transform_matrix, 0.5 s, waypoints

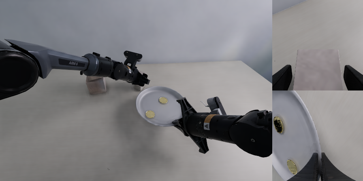R 245 -151 67, 55 34 -76, -66 -38 -65, 3. L 492 -24 72, 63 -41 -66, -55 -83 -1, 73. Camera 16 -16 443, 72 1 -69, -1 -100 -2
right matrix: 0.510 -0.659 0.553 0.245 -0.860 -0.380 0.339 -0.151 -0.013 -0.649 -0.761 0.067; gripper: 0.003
left matrix: 0.550 -0.553 0.626 0.492 -0.373 -0.833 -0.408 -0.024 0.747 -0.010 -0.664 0.072; gripper: 0.073

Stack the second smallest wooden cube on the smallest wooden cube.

right matrix: 0.509 -0.659 0.554 0.244 -0.861 -0.382 0.336 -0.150 -0.009 -0.648 -0.762 0.066; gripper: 0.000
left matrix: 0.553 -0.551 0.625 0.491 -0.369 -0.834 -0.410 -0.024 0.747 -0.004 -0.665 0.067
